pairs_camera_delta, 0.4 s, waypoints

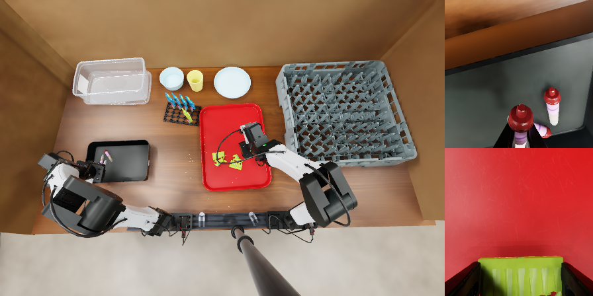R 114 -12 911, -15 -10 98, 93 -36 10, 54. L -510 87 855, -5 -2 100, -97 -22 -5, 10. Camera 895, 0 -31 -95

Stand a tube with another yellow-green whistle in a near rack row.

R: position x=-15 y=-32 z=-34 rotation rx=-5.5 ry=-5.0 rz=+13.3 grip=-14 | L: position x=+28 y=-10 z=-17 rotation rx=+4.6 ry=-2.1 rz=+22.5 grip=-7
